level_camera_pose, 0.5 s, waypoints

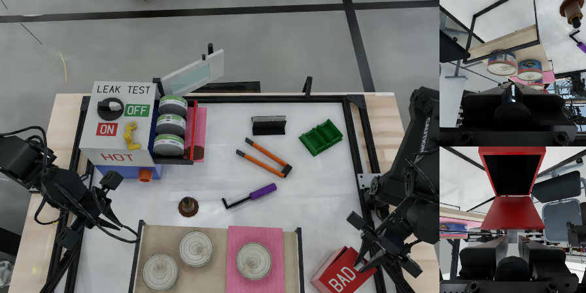R 321 838 96, -60 51 -61, 71 -1 -70, 12. L -236 767 172, 60 71 -36, 49 2 87, 0. Camera 1034, -1 90 43, 100 1 0
R580709274440551439571499430012 L441692293560571464549502587000

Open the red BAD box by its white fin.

R577706271448566446571499430005
